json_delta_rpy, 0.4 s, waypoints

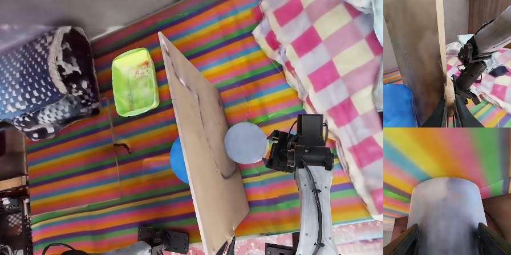R 334 -138 74, 11 59 -80, -98 21 2, 60. L 119 -72 294, 95 -31 0, -31 -95 -1, 9. Camera 302 -193 871, 11 36 -93, 4 -93 -35

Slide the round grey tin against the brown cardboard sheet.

{"right": {"position": {"x": -0.5, "y": 2.9, "z": 2.9}, "rotation": {"roll": 0.8, "pitch": -0.4, "yaw": 0.3}, "grip": 0.61}, "left": {"position": {"x": -0.4, "y": 1.4, "z": -5.0}, "rotation": {"roll": 1.2, "pitch": -0.2, "yaw": 0.1}, "grip": 0.00}}
